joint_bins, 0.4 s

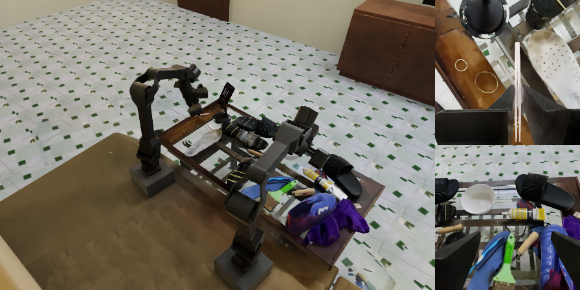R joints 12 74 72 -47 2 8, 347 -212 238, 66 11 -75, 8 -99 -8, 79. L joints 20 94 70 -54 14 46, 330 352 101, 28 -16 -95, -47 -88 2, 6. Camera -380 -559 955, 50 54 -68, 74 -68 0

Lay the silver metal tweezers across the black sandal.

94 115 133 133 121 102 235 128 128 128 128 128 128 0
